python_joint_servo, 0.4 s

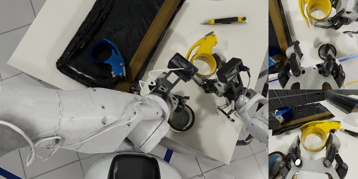R joints 10 -19 -34 -108 -13 -3 -17, 493 -179 103, 70 68 -21, 70 -72 -1, 91. L joints 134 88 -141 -112 -68 31 6, 402 -91 119, 52 -40 -75, -60 -80 1, 78. Camera 231 15 760, 24 2 -97, 8 -100 0
right.servo_j([0.168, -0.330, -0.590, -1.889, -0.231, -0.054, -0.294])
right.gripper.move(0.091)
left.servo_j([2.337, 1.543, -2.458, -1.953, -1.184, 0.538, 0.105])
left.gripper.move(0.078)

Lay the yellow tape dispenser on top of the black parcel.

right.servo_j([0.172, -0.327, -0.587, -1.891, -0.233, -0.051, -0.295])
right.gripper.move(0.070)
left.servo_j([2.327, 1.792, -2.457, -1.274, -1.296, 0.572, -0.645])
left.gripper.move(0.062)
